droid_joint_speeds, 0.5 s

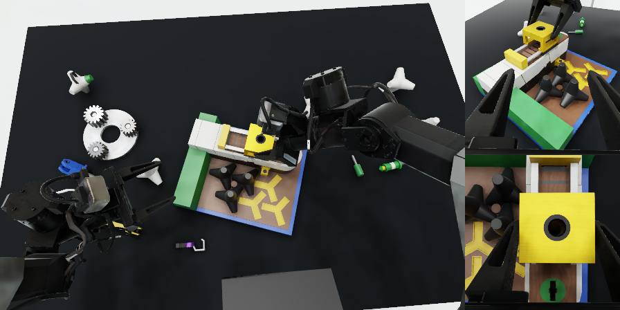R joints 31 110 -103 27 17 -43, 436 -35 120, 21 67 -71, 95 -30 1, 60. L joints -5 90 -26 -76 -63 16, 346 161 179, 37 -92 -9, -93 -37 -3, 63. Camera 230 41 677, 30 -2 -95, -7 -100 0

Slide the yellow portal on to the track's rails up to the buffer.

[0.05, 0.08, -0.14, 0.06, -0.04, 0.03, 0.80, 0.00, 0.00, 0.00, 0.00, 0.00, 0.00, 0.32]
